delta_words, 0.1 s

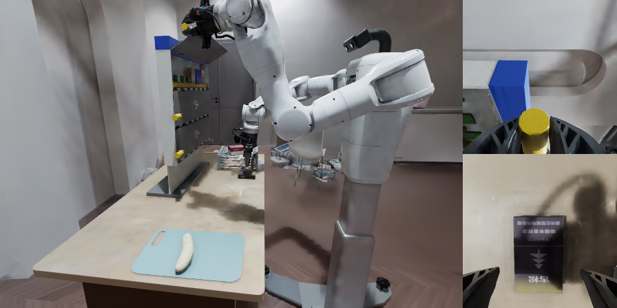R 88 365 1160, -9 100 2, 14 -1 99, 66. L -146 -190 852, -77 1 64, 0 -100 0, 20. Camera 447, 0 27 96, 100 0 0

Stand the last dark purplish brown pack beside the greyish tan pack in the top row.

R left 1 down 9 near 2 tipnear 1 tipright 1 open 9 L right 0 tipaway 0 close 4
